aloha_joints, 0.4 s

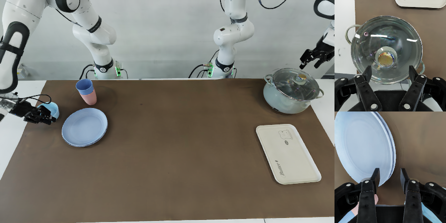R joints -16 16 -16 -110 31 103 -47, 509 -561 94, -6 54 -84, 4 -84 -55, 36. L joints 17 -24 16 -127 6 104 29, 329 689 263, -2 -2 -100, 10 -100 2, 74. Camera 1043 -36 899, -58 4 -81, 3 100 2
[0.299, -0.416, 0.287, -2.211, 0.096, 1.808, 0.511, 0.84, -0.280, 0.271, -0.272, -1.925, 0.549, 1.789, -0.814, 0.41]

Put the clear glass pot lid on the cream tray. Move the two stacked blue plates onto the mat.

[0.311, -0.438, 0.308, -2.297, 0.123, 1.898, 0.543, 0.84, -0.284, 0.311, -0.265, -1.936, 0.600, 1.816, -0.870, 0.41]
